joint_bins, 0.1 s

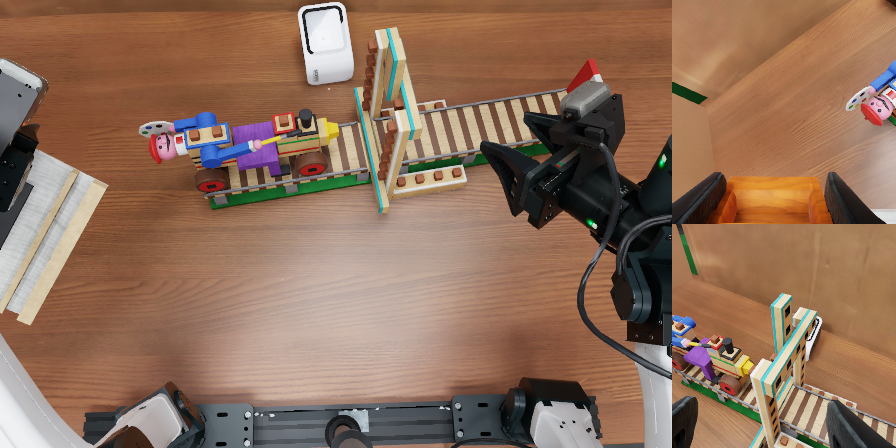R joints -5 54 64 -37 -41 -11, 288 -163 379, 76 57 -31, 58 -81 -9, 58. L joints 30 76 103 -71 21 54, 303 349 407, 76 1 -65, -37 -82 -44, 46. Camera 22 33 910, 31 -2 -95, -3 -100 1

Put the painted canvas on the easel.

128 128 128 128 128 128 143 126 123 128 126 127 129 1
